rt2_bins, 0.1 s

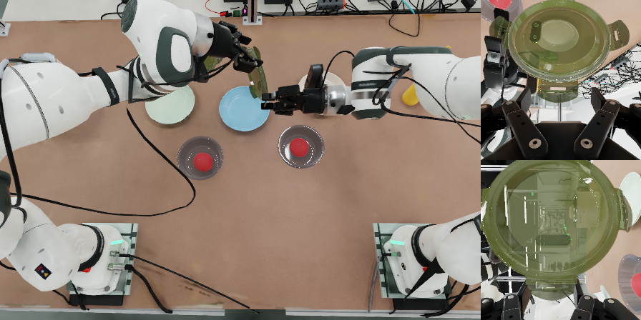R 404 -30 281, 0 100 1, 0 1 -100, 54. L 496 0 387, 28 -69 -67, 93 37 0, 78. Camera -31 20 1041, 32 3 -95, 0 -100 -3

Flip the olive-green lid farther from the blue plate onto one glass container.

0 128 128 128 128 128 128 215 128 128 128 128 128 128 30
